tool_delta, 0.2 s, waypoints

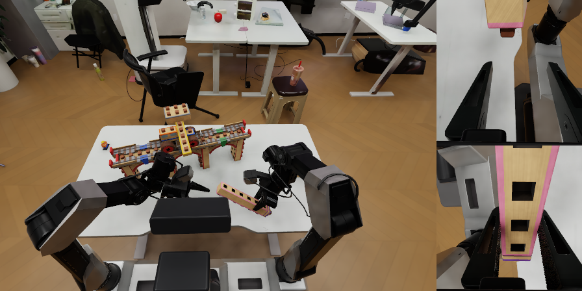R 138 663 269, -46 85 -26, 9 33 94, 31. L -35 629 280, 94 34 -8, 0 -23 -97, 51. Camera 804, 1 78 63, 100 -1 0

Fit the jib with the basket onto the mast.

R487505513498488492469 L500500500501501501501
